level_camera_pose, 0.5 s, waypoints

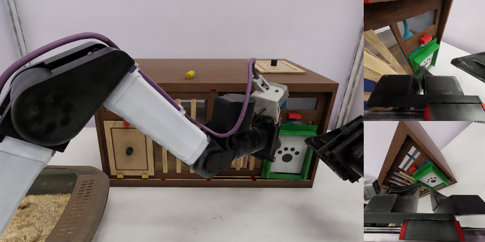R 286 254 454, 0 5 100, 71 70 -4, 30. L 222 279 515, 77 9 63, 63 0 -78, 0. Camera 425, 0 40 92, 100 0 0
R571563364500505600571570496030 L556570379577509563563500422000

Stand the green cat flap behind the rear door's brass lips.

R575570362502511599596529495031
